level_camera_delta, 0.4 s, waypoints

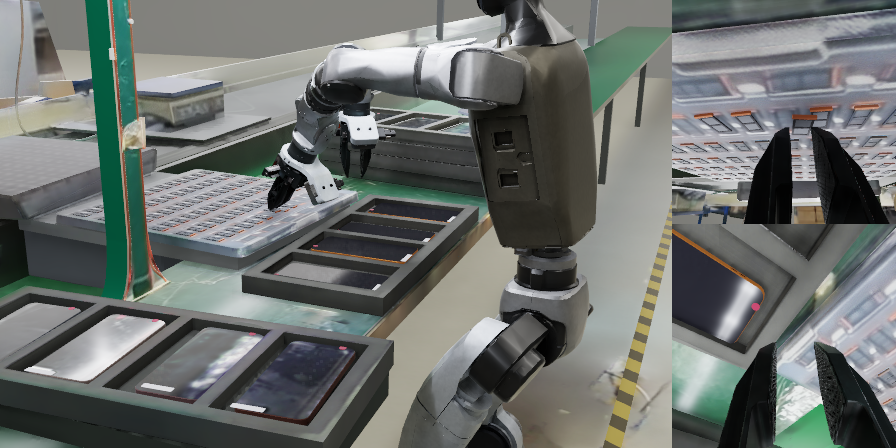R 35 354 1490, -3 100 6, -99 -2 -17, 22. L -103 390 1387, -43 85 30, -59 -2 -81, 12. Camera 451, 0 29 96, 100 0 0

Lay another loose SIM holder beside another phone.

R457514483525453507500 L558494406479489464495
